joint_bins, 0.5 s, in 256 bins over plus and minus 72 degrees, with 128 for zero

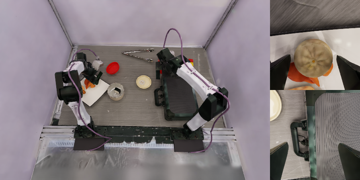R joints 32 92 86 -62 22 26, 314 -171 197, 49 -13 -86, -1 -99 15, 87. L joints 9 108 71 -37 19 48, 380 334 43, 31 -29 -91, -66 -75 1, 80. Camera -198 39 981, 47 -1 -88, 1 -100 1

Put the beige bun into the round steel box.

128 128 128 128 128 128 255 128 126 131 124 128 128 140
